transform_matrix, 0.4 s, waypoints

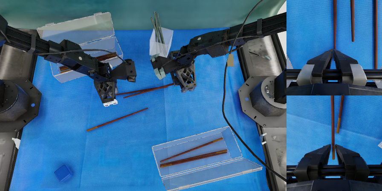R 78 -132 51, -5 15 -99, 96 27 0, 6. L 55 101 18, 4 -22 -97, -99 -16 -1, 0. Camera -316 4 798, 42 -2 -91, -2 -100 1
right matrix: -0.267 0.963 -0.046 0.078 0.950 0.271 0.154 -0.132 0.161 -0.002 -0.987 0.051; gripper: 0.006
left matrix: 0.151 -0.988 0.042 0.055 -0.962 -0.156 -0.224 0.101 0.227 -0.006 -0.974 0.018; gripper: 0.000

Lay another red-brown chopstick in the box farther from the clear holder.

right matrix: -0.260 0.965 -0.041 0.079 0.950 0.263 0.171 -0.129 0.175 0.005 -0.984 0.059; gripper: 0.000
left matrix: 0.142 -0.989 0.037 0.051 -0.968 -0.146 -0.205 0.103 0.208 -0.007 -0.978 0.014
